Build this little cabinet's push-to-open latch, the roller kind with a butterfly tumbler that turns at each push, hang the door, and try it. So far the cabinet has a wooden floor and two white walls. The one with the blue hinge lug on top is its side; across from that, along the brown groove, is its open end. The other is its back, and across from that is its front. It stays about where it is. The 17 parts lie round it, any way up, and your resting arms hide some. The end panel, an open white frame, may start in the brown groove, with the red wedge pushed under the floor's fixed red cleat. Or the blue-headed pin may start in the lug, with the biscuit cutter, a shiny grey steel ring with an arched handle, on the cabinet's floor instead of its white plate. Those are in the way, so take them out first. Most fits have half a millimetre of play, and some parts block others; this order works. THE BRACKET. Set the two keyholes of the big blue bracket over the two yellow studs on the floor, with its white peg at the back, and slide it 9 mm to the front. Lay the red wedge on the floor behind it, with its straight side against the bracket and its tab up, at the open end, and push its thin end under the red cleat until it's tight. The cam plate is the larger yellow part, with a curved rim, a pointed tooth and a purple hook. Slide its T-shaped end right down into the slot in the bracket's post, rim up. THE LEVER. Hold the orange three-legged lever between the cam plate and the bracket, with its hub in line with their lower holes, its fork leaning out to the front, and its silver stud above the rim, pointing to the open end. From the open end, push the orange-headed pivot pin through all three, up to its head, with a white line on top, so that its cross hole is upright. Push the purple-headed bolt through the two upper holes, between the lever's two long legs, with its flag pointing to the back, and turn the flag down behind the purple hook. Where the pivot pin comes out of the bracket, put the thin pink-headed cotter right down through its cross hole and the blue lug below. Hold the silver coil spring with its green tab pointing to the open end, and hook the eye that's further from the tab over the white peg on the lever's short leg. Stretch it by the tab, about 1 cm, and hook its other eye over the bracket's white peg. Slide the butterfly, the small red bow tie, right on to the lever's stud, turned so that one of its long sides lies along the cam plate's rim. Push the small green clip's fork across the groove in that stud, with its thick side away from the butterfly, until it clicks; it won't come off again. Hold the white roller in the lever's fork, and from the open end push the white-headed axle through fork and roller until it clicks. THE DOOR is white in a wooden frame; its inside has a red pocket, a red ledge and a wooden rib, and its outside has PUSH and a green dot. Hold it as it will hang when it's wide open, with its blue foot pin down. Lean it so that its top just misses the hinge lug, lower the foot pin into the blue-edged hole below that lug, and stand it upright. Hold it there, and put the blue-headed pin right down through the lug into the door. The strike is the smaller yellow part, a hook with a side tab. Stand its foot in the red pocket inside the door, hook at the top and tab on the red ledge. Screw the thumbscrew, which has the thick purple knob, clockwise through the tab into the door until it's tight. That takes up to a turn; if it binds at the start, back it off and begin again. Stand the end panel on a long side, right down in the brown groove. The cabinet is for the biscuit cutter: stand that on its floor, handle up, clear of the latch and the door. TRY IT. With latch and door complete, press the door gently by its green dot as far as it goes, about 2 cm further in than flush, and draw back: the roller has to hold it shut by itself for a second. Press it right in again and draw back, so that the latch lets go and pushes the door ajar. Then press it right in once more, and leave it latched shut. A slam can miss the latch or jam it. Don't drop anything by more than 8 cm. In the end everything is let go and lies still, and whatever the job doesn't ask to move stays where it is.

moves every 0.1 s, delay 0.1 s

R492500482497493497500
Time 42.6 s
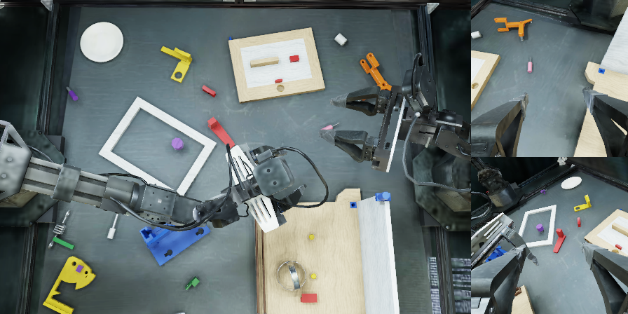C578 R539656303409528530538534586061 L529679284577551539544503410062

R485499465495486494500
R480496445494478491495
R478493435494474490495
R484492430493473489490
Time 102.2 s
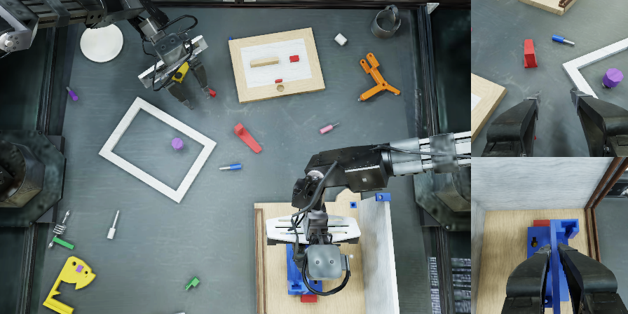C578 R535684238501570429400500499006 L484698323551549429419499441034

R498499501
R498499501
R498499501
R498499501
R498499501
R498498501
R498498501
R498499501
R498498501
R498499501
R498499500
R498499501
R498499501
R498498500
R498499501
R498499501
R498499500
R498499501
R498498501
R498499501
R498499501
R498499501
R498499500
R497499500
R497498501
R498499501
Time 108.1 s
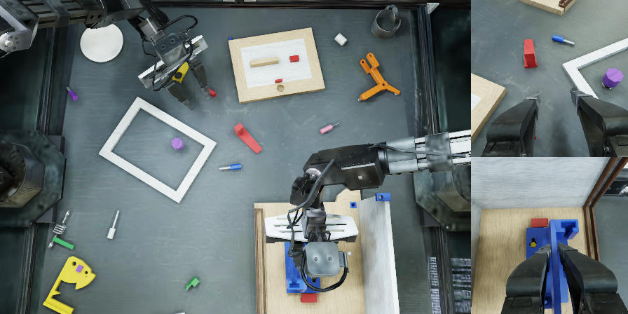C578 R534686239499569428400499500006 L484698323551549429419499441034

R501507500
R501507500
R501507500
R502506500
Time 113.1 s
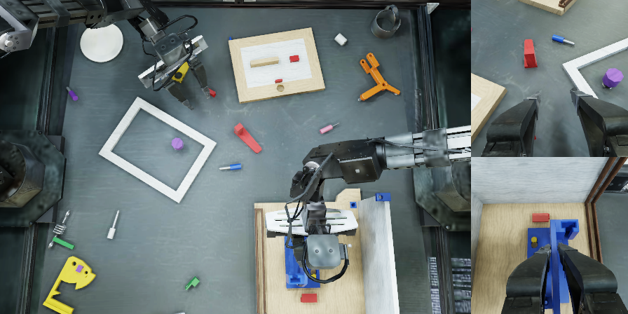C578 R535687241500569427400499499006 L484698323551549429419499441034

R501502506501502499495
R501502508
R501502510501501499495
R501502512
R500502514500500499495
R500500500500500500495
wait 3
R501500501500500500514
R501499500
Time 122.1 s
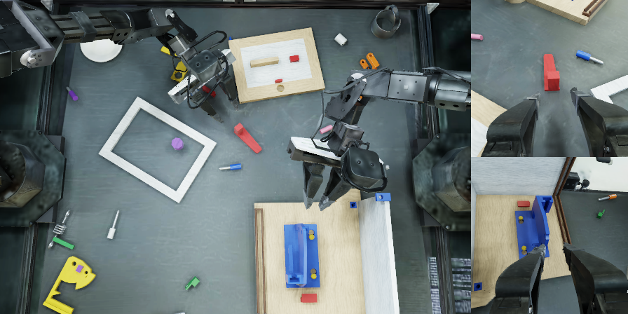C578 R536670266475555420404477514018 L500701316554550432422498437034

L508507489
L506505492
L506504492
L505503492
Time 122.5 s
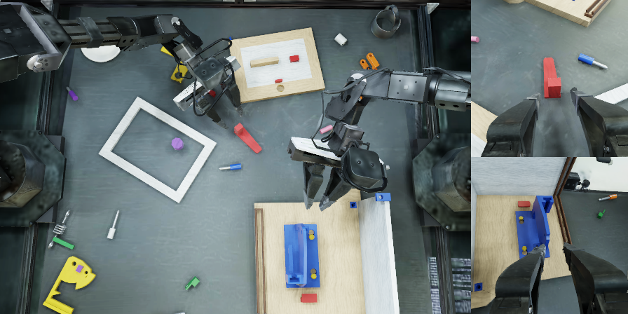C578 R537670265475555420404477514018 L502703314554550432423498437034

L506504491
L506505490
L505503492
L503501494
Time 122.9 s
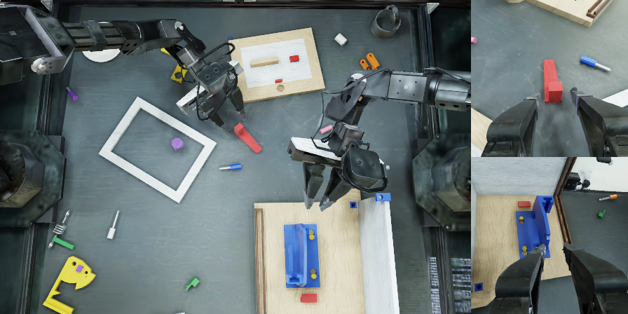C578 R537670265475555420404477514018 L504704313554550432423498437034

L502501496
L502500497
L502500497
L501500497
L501500497
L501500497
L501500497
L501500496
L501500496
L501500497
L501500497
L501500497
L501500497
L501500497
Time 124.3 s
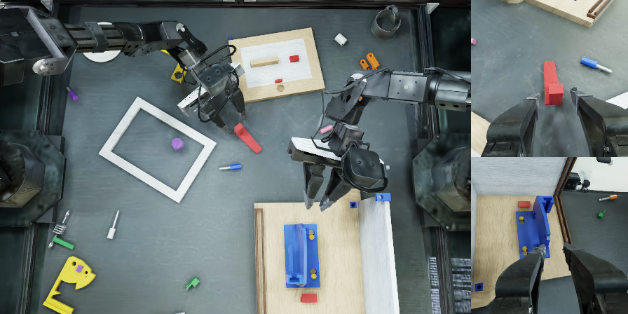C578 R537670265475555420404477514018 L504705312554550432422498437034

L501500497
L501500497
L501500497
hold
hold
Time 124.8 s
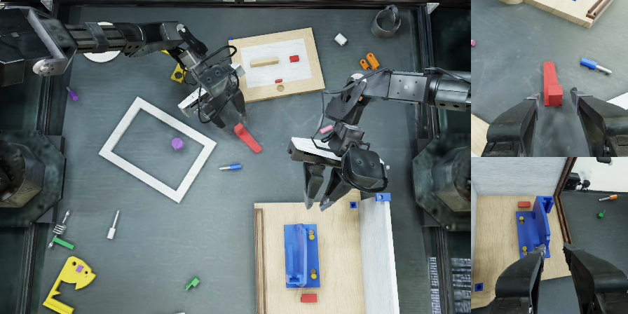C578 R537670265475555420404477514018 L504705312554550432422498437034

L501501498
L502503496
L503503494
L503502495
L502502496499500500495
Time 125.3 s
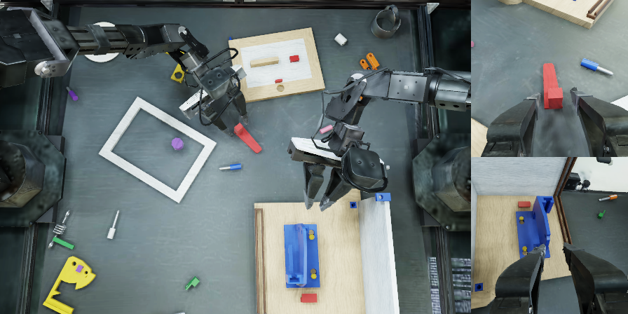C578 R537670265475555420404477514018 L505705311554550432422499437034

L501501498499500500495
L500500499500500500490
L500500500500501500490
L500500499500501500490
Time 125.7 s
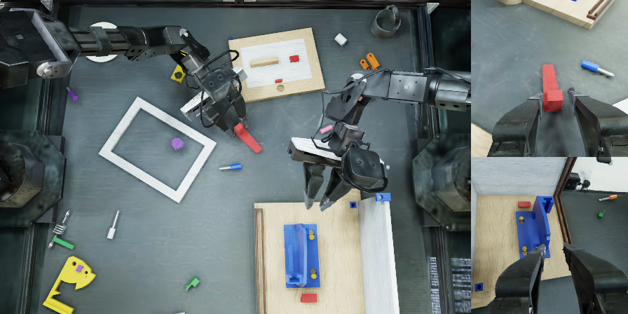C578 R537670265475555420404477514018 L505706310554549432422498437025

L500500499500500500490
L499500500500500500490
L499500499500500500492
L499500499500500501493
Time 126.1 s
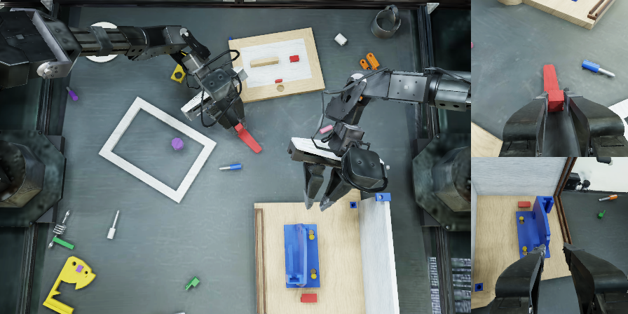C578 R537670265475555420404477514018 L506706310554549432422499437015

L499500499500500501495
L499499499500500501495
L499499499500500500505
hold
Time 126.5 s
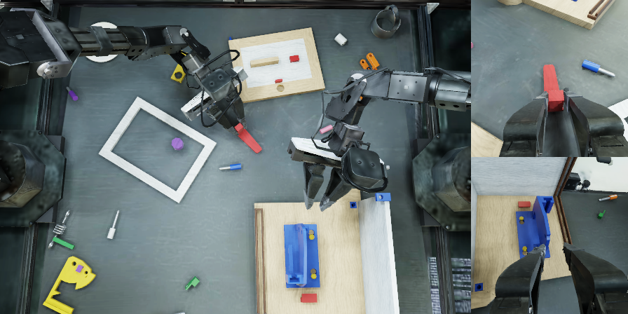C578 R537670265475555420404477514018 L506706310554549432422499437015

hold
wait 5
L500483496
L502465494
L508460475502495500500
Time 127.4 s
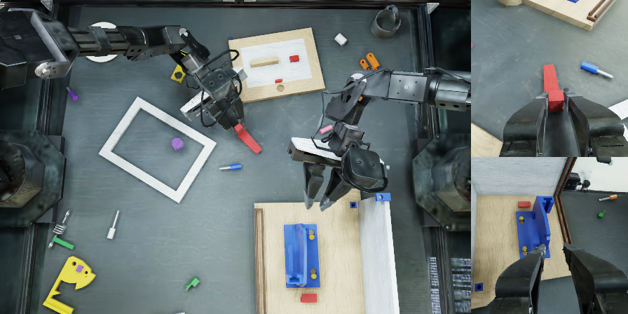C578 R537670265475555420404477514018 L505703310554549432422498437015

L512465454504491500500
L510473439505488501500
L504477434505486502500
L490482439504483503500
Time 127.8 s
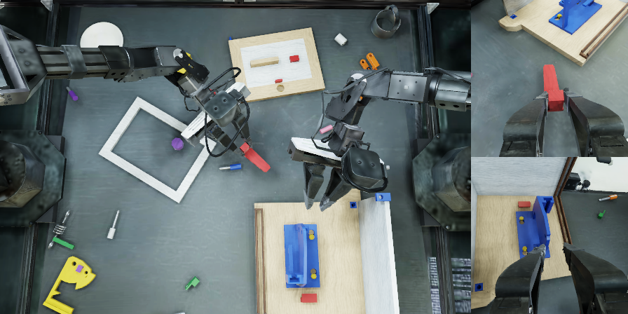C578 R537670265475555420404477514018 L508692293560553440430499429015

L480485444504482504500
L478493445502477508500
L480500445501473511500
L496506442504477509500
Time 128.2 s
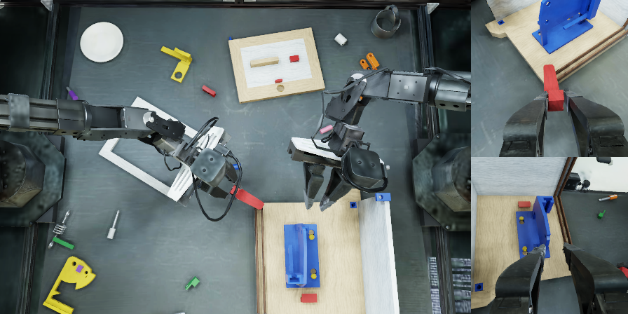C578 R537670265475555420404477514018 L502688269569561461453497412015

L511507441508482505500
L519503442512488499500
L521500440515492496500
L513498437508488496500
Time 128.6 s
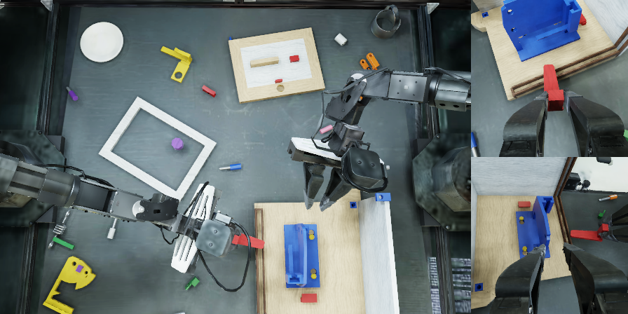C578 R537670265475555420404477514018 L504689250572566479468504405015

L506497436500482497500
L514505446493481497500
L525512457490482498500
L536518477493488498500
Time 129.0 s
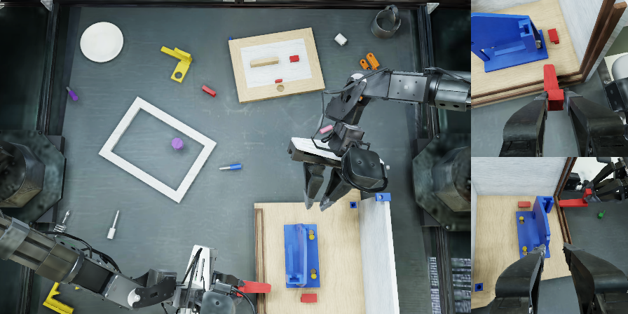C578 R537670265475555420404477514018 L508691226576565493490501401015

L540519487498495498500
L529512495
L519503501
L511499503
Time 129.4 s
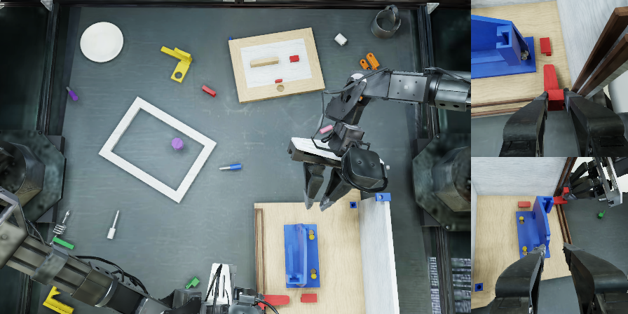C578 R537670265475555420404477514018 L515697223576564495495498400015

L508497501
L507497500
L507497500
L507497500
L507497500
L507497500
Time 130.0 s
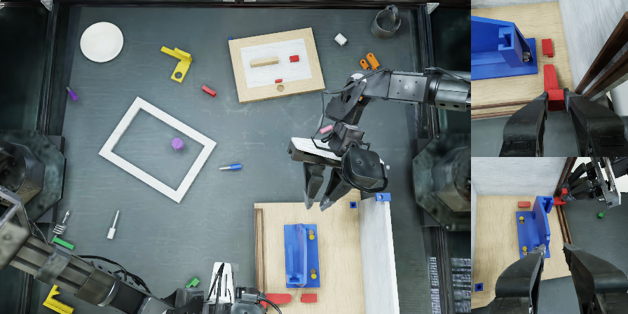C578 R537670265475555420404477514018 L517697223577564495495499400015

L506497500
L503498499
L502498498
L502498498
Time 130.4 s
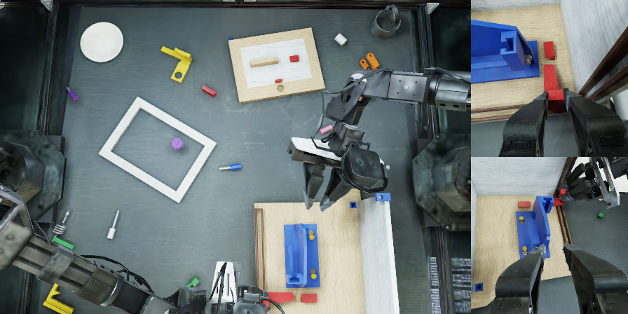C578 R537670265475555420404477514018 L517697224577564496495499400015

L503500500
L503501501
L503505501500501498500
L503505502
L501507501
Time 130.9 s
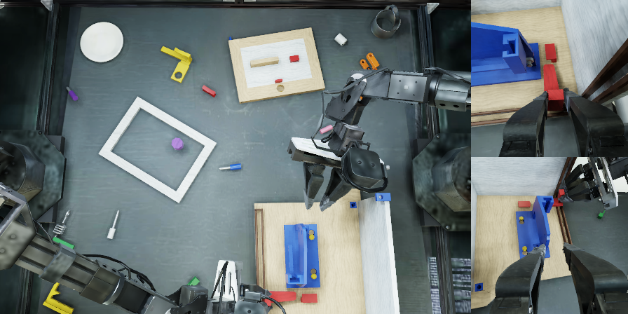C578 R537670265475555420404477514018 L519697224578562496495499400015

L499509500
L498510499
L498510500
L498508501
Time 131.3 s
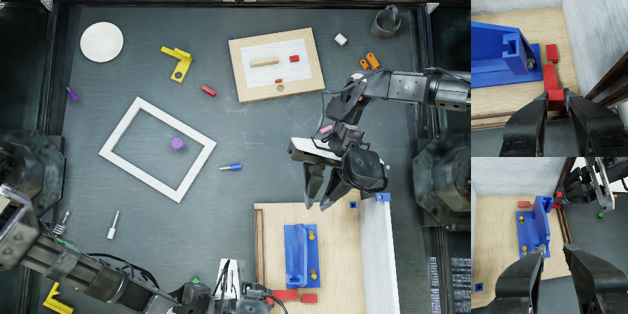C578 R537670265475555420404477514018 L519699225579562495495499400015

L499506503
L500505505
L500506505
L501505504500500500500
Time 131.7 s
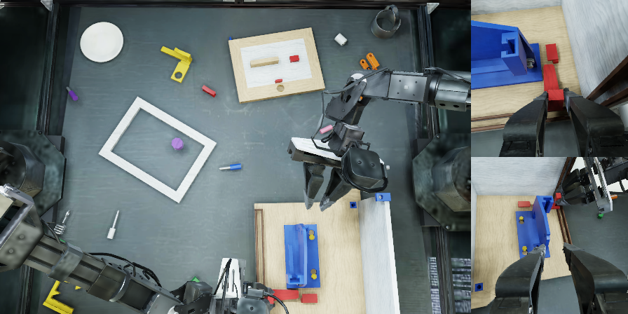C578 R537670265475555420404477514018 L520699225579561495494500400015

L503505504
L504505503500499499500
L506506504500499498500
L505507503500499496500
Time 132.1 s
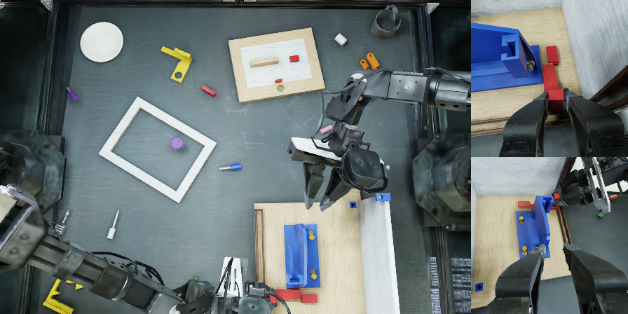C578 R537670265475555420404477514018 L521700225580560494493499400015

L504505502500499493500
L503506502501500491500
L500506500502501490500
L499505501503501494500
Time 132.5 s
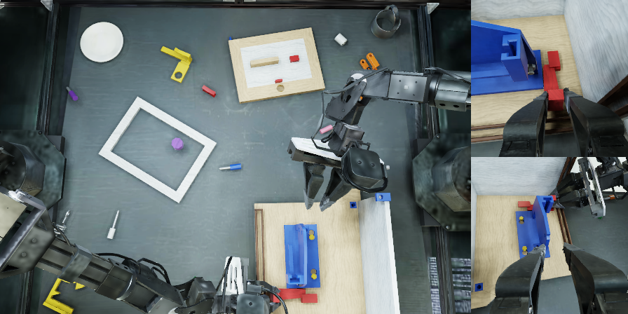C578 R537670265475555420404477514018 L523701225584553495495497400015

L498504502503501497500
L497503502
L497503501
L496504501
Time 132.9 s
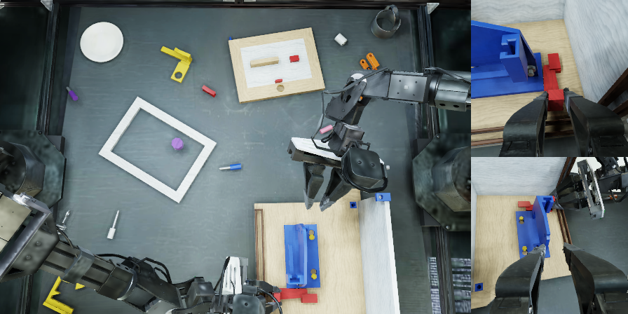C578 R537670265475555420404477514018 L524702225587550495495499400015

L496503501
L497504502
L497504502
L497503502
L496504501
L497503501
L497503502
L496504502
L497502501
L496504502
L497503502
L497503502
L496504502
L497502502
L496504501
L497503502
L497503502
L497503502
L496503501
L496503501
L497503502
L498503502
L498503502
L498502502
L498503501
L498501500500500501514
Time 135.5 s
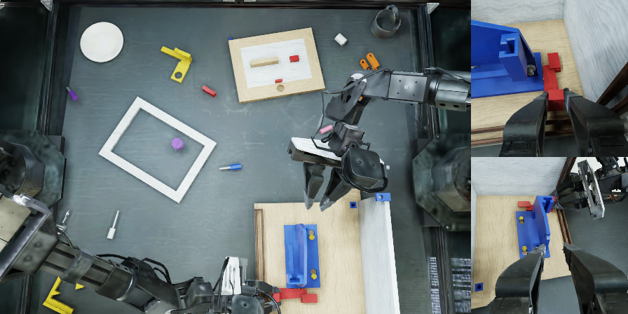C578 R537670265475555420404477514018 L523702225587549495494500400015

L499500499500500500507
L494496499
L488493497
L484490497
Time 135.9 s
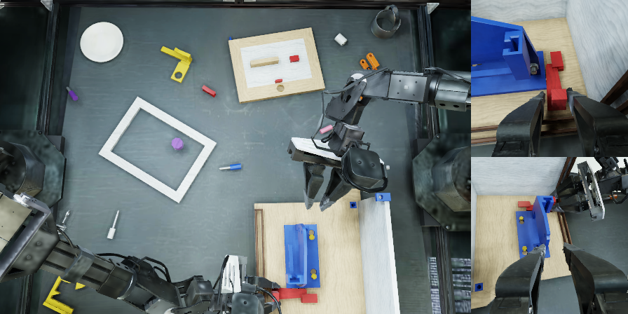C578 R537670265475555420404477514018 L523703226587550496495500400023

L485486498
L490486500
L494493501499500499495
L497498501498499499495
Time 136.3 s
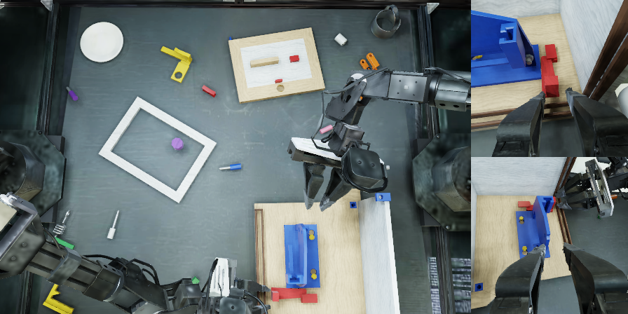C578 R537670265475555420404477514018 L518701225586550495493501400022

L497501501499499499490
L496503500500500500491
L496506501500500500493
L495508500500500500495
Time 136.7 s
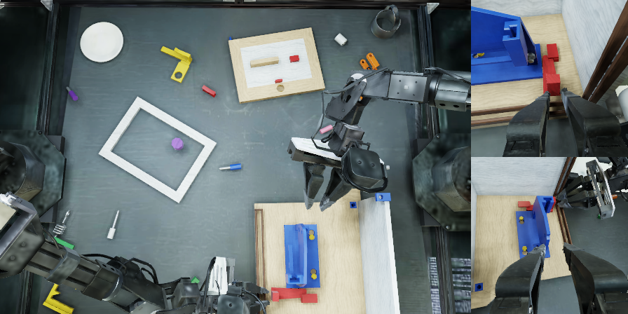C578 R537670265475555420404477514018 L518701225587549495494499400010

L496508501501500500495
L497506501501500501495
L498504501
L498503502
